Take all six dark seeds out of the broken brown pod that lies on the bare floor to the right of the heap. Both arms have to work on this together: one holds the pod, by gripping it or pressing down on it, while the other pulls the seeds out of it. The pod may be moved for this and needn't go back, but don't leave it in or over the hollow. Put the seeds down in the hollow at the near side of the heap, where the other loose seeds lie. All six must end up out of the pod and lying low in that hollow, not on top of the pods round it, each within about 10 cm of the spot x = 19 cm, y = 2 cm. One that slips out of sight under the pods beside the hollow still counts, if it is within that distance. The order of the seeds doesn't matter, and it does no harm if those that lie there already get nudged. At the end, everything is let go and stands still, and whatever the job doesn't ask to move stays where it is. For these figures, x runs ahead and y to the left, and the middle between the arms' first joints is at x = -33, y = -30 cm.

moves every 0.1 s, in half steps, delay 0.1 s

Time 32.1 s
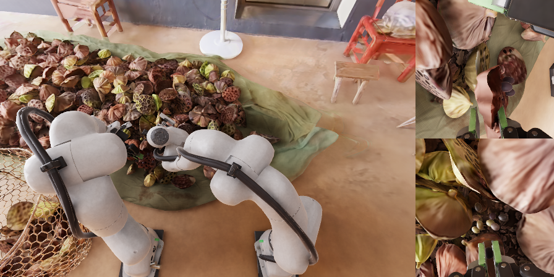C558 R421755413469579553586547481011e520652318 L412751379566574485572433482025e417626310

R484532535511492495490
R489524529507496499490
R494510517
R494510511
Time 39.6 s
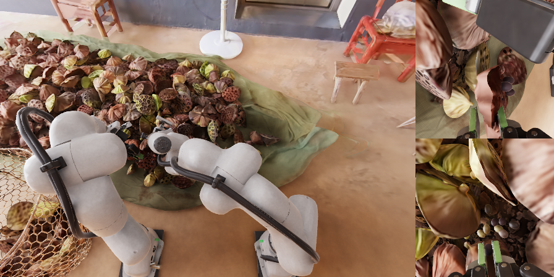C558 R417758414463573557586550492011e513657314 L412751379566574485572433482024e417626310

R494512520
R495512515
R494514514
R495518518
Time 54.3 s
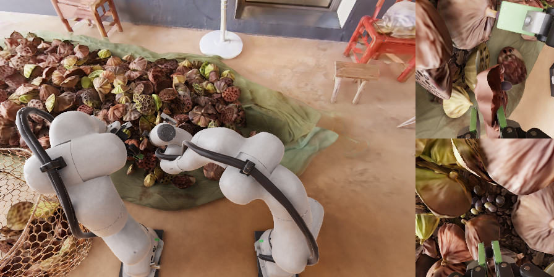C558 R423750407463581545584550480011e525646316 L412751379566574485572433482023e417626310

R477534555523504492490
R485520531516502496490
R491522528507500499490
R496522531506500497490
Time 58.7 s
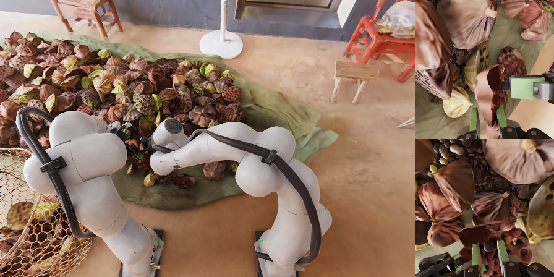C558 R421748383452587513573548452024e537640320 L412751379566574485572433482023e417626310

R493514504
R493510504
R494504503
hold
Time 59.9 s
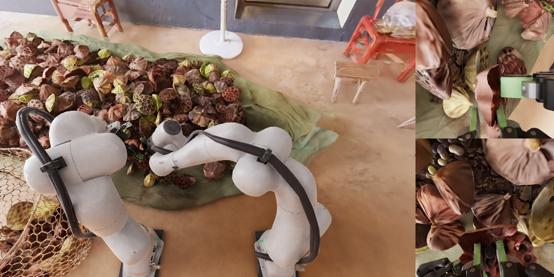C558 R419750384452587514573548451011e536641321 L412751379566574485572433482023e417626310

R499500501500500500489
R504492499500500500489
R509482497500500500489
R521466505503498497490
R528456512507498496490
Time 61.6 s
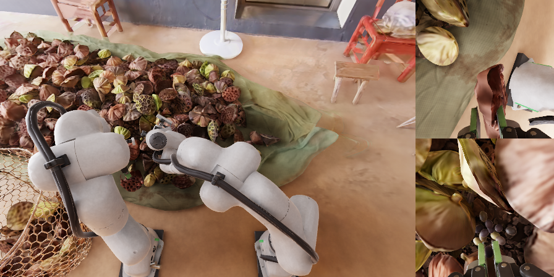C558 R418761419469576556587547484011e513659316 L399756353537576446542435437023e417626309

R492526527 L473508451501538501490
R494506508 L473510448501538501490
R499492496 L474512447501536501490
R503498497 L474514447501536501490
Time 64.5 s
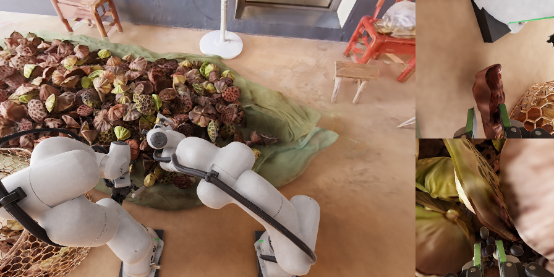C558 R417764422468576556586548484018e511663319 L386775319483577438482436425039e405624294

R505482485 L503490506500500500505
R508476479 L504484513
R509468469 L504466524
R512462464 L506454530
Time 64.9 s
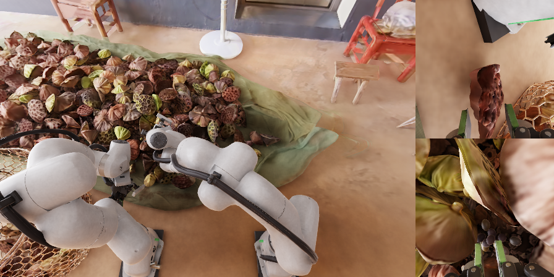C558 R418759417468576556586548484019e513658315 L387772322483577438482436425044e402625290

R515452458 L509426530
R518446452 L508410526
R513468471 L504440513
R506494492 L499484501
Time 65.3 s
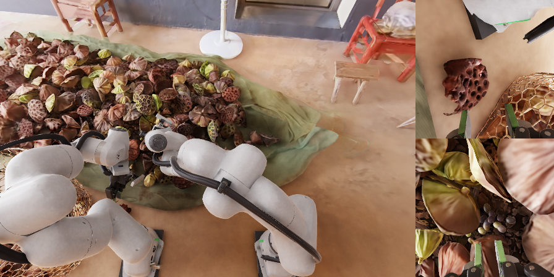C558 R420749408468576556586548484019e516651309 L388757327484577439482437425044e396626280

R501508510 L502510496
R497502506 L500504503
R496498501
hold
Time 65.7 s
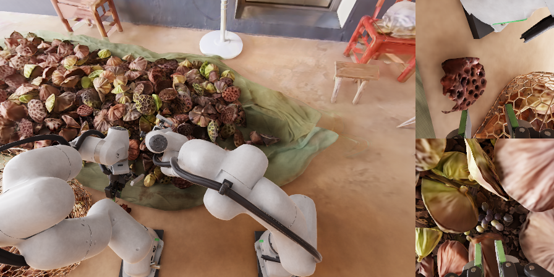C558 R420750409468576556586548484019e517650308 L388758327483577438482436425044e395626279

hold
hold
hold
hold
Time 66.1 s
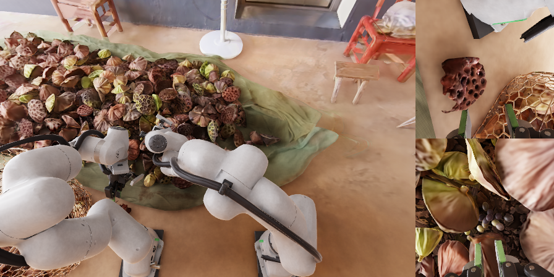C558 R420750409468576556586548484019e517650308 L388758327483577438482436425044e395626279

hold
hold
hold
hold
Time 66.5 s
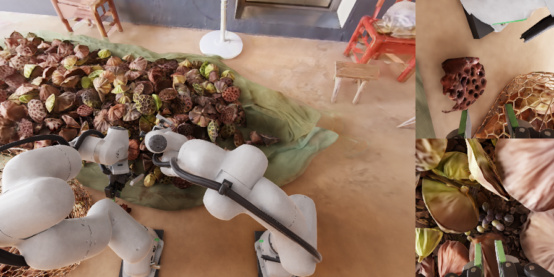C558 R420750409468576557586548484019e517650308 L388758327483577438482436425044e395626279

hold
hold
hold
hold
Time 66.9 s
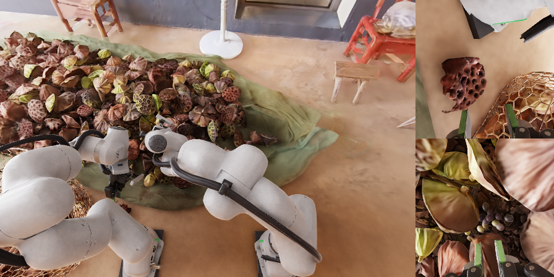C558 R420750409468576557586548484019e517650308 L388758327483577438482436425044e395626279

hold
hold
hold
hold
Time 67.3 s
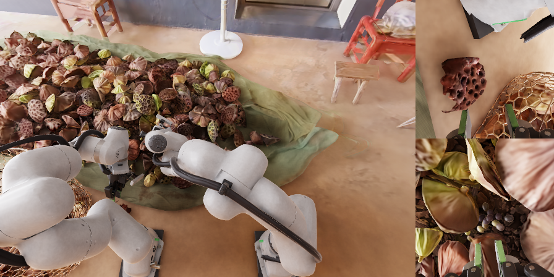C558 R420750409468576557586548484019e517650308 L388758327483577438482436425044e395626279

done
